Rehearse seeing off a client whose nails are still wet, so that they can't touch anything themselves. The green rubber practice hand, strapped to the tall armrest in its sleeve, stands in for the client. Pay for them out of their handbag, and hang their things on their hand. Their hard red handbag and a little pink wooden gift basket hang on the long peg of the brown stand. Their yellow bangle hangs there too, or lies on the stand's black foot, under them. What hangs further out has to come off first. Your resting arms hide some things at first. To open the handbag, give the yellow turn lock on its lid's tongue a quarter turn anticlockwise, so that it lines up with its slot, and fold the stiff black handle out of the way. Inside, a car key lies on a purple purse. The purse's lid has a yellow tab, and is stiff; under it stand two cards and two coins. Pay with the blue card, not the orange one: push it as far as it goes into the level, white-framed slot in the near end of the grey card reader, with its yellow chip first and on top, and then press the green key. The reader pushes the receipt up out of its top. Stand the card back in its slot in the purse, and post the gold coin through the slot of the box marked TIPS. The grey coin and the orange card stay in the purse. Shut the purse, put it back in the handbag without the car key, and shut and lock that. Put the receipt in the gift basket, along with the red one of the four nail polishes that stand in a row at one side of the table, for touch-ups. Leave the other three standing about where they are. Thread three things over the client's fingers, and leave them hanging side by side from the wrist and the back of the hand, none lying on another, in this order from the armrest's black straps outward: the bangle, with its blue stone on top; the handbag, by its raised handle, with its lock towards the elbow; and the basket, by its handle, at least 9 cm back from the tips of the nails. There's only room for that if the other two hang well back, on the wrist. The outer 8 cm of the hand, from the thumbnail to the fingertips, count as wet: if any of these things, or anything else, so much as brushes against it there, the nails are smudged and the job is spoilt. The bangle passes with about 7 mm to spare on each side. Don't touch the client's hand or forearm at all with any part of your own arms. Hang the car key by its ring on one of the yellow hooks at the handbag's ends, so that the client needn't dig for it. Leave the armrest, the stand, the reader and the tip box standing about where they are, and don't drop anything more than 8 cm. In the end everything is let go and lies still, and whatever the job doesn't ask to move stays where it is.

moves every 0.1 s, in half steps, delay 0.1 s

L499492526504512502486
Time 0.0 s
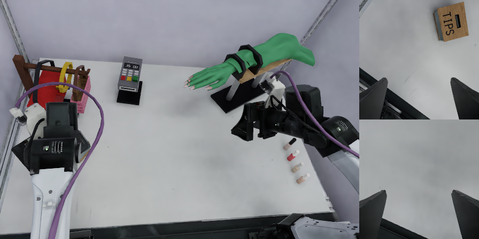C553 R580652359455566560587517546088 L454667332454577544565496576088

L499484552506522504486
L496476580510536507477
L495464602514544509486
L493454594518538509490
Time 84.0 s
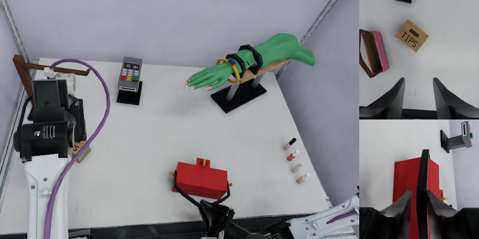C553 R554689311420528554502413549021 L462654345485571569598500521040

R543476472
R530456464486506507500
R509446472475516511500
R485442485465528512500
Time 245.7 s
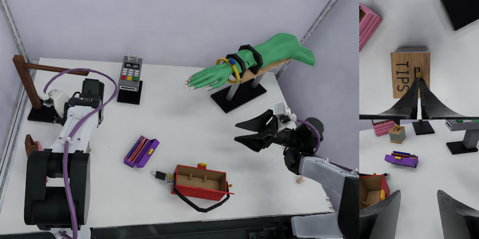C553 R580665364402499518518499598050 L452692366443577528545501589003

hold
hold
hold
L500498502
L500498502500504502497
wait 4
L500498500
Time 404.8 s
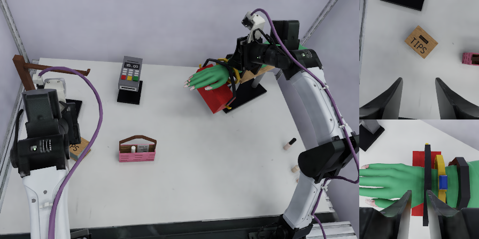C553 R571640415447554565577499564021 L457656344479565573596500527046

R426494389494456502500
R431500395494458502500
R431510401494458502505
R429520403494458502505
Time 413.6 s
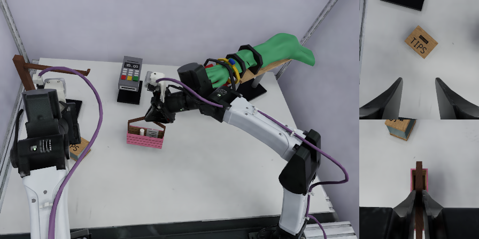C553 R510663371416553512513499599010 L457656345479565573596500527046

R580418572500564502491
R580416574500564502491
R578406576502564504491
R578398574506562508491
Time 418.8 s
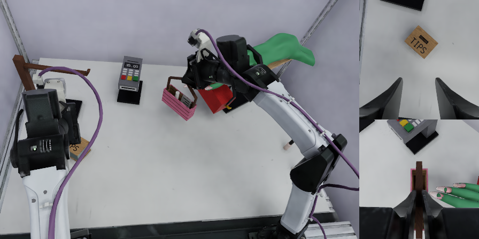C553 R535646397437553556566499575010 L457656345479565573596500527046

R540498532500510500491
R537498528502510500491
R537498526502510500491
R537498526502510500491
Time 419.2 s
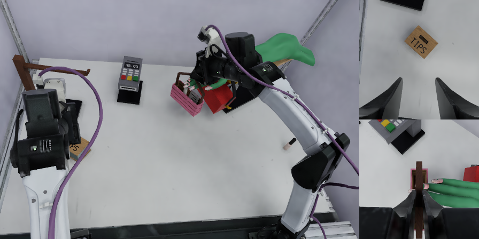C553 R541646402440553560571499571010 L457656345479565573596500527046

R541498528500510500491
R541498528500510500491
R543498528500510500491
R541498526502510500491
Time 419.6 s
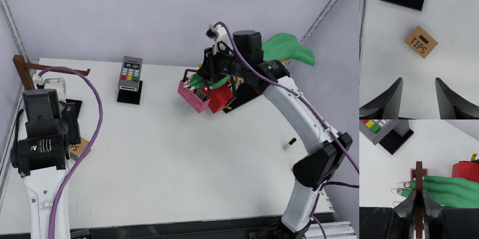C553 R549646408444553564575499566010 L457656345479565573596500527046

R539498524502510500491
R527498515502506500491
R523498513502506500491
R521498511500506500491
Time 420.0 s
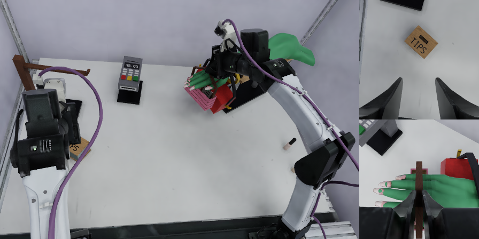C553 R554646411447553567578499563010 L457656345479565573596500527046

R523498511
R521498511502504500491
R520500509
R516502507
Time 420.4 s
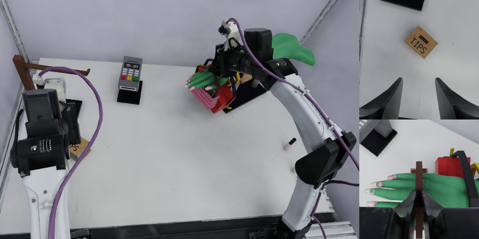C553 R558646413449553568580499560010 L457656345479565573596500527046

R514504505
R514504503500498498491
R508504502
R504504498
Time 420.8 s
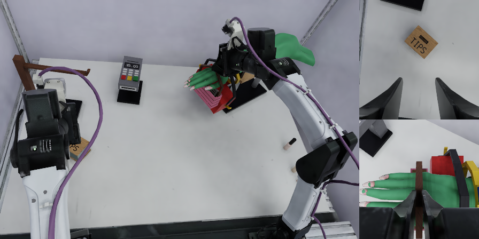C553 R560646414450553569581499559010 L457656345479565573596500527046

R498504496
R496504494
R498504494
R498504494
R498504494
R498504496
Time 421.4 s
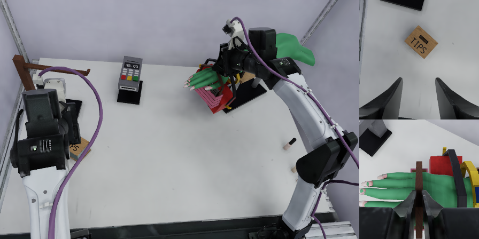C553 R560646414450553569580499560010 L457656345479565573596500527046

R500504496
R500504496
R500504498
R502506498
R502504498
R502504498
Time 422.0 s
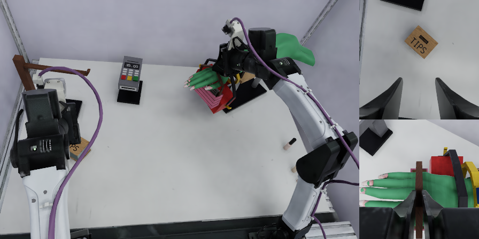C553 R560647414449553568580498560010 L457656345479565573596500527046

hold
R500496500
R500494500
R500494500
R500494500502500502514
R502494500502500500513
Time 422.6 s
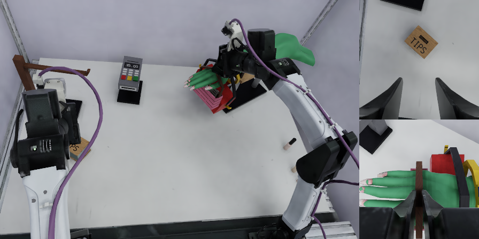C553 R560647414450554568580499560010 L457656345479565573596500527046

R500496500502500500512
R500494500
R500494500
R502494500
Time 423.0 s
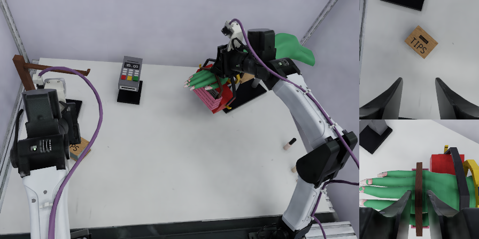C553 R560647414450554568580498561022 L457656345479565573596500527046

R500494500
R500496500
R502494500
R506474494
R511452485
R525442471500502502500
R538434458
R557460441498506500500
R571480430496508500500
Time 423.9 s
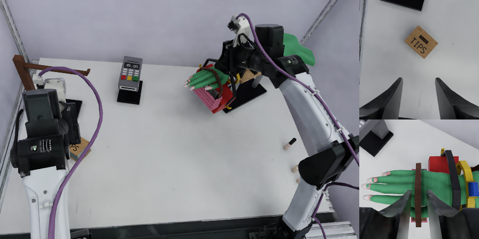C553 R564638411449550570580498560022 L457656345479565573596500527046

R567502431494508498500
R565508437496508500500
R561508447496508500500
R560514451496508500500
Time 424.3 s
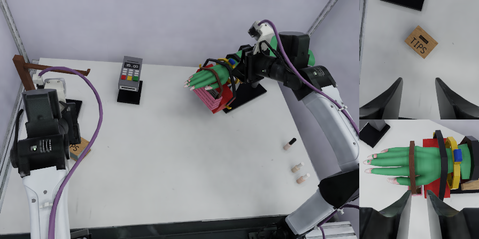C553 R575636398453551572583498556022 L457656345479565573596500527046

R560508451498508502500
R559508445498506502500
R555508447498504502500
R554504449498504502500
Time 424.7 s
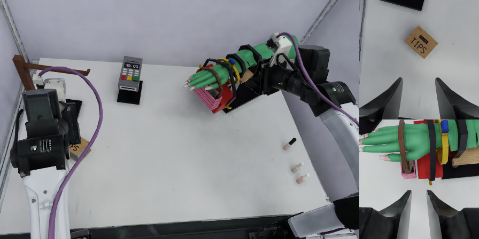C553 R586635389456550575586498552022 L457656345479565573596500527046

R550508453498504500500
R542516458494504500500
R536524464492502498500
R519526479490500498500
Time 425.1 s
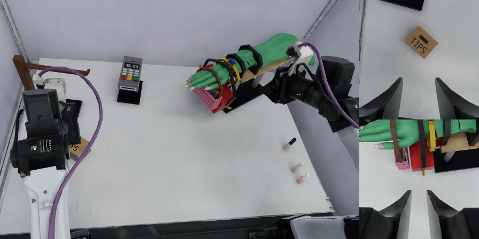C553 R594632382458545579588497548022 L457656345479565573596500527046

R517532481488500497500
R513534483486500497500
R515536481486500497500
R515532481486500499500
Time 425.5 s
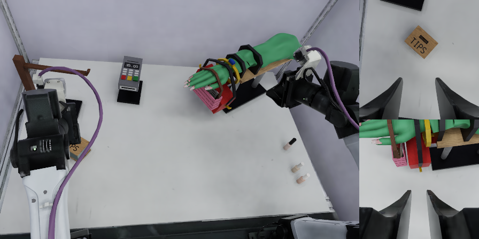C553 R597632380459545579588497547022 L457656345479565573596500527046

R513530483488500499500
R511530483486500499500
R511532485486498499500
R511532485486498499500
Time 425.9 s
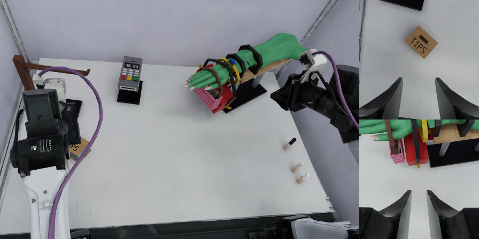C553 R600631378460544580589497546022 L457656345479565573596500527046

R507534490486498499500
R502534494486498499500
R496532496486498499500
R496532498486498499500
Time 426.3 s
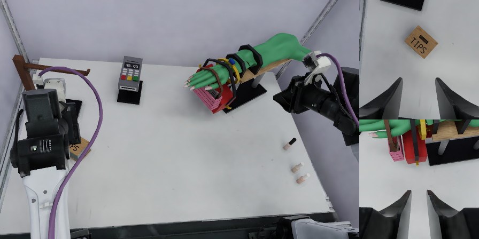C553 R601631376460544580589497546022 L457656345479565573596500527046

R496532498486498499500
R498532500486498499500
R498530500486498499500
R496526502490500498500
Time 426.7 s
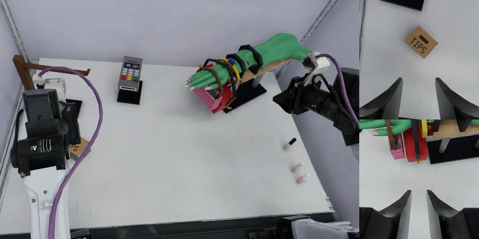C553 R601633376459546579588498547022 L457656345479565573596500527046

R498520504492500498500
R500510504
R502500504
R500496502
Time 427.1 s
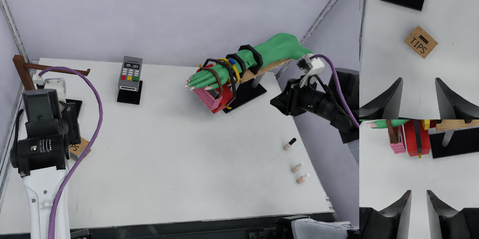C553 R601636376459550576588499547022 L457656345479565573596500527046

R500494500
R500494502
R502494502
R500494502
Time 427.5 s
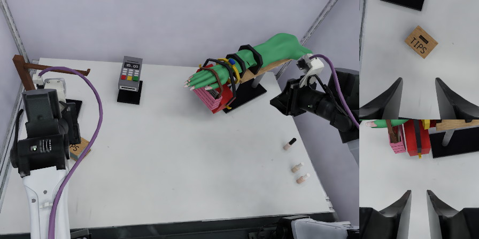C553 R601636376460550576588499547022 L457656345479565573596500527046

R500494502
R500494502
R502494502
R502494502
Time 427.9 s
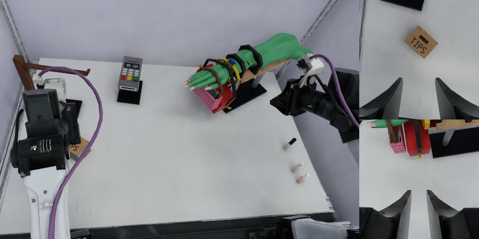C553 R601636376460550576588499547022 L457656345479565573596500527046

R500494502
R500494502
R500494502
R502494502
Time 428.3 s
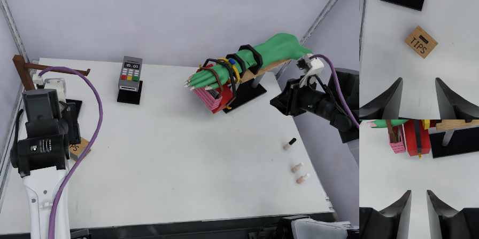C553 R601636376460550576588499547022 L457656345479565573596500527046

R500494500
R500494500
R500494500
R500494500
R500494500
R500494500
done
